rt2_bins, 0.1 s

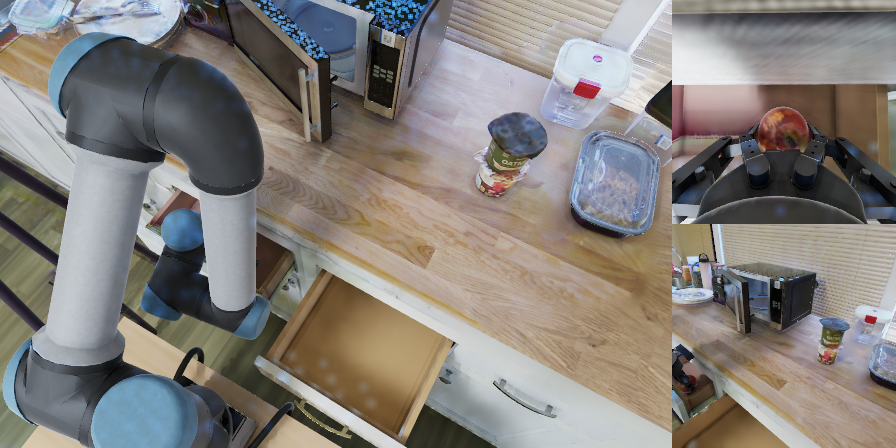R 345 181 -144, 28 0 -96, 0 -100 0, 67. Camera 81 -239 879, 39 23 -89, 51 -86 0

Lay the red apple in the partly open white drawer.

0 128 128 127 128 128 128 173
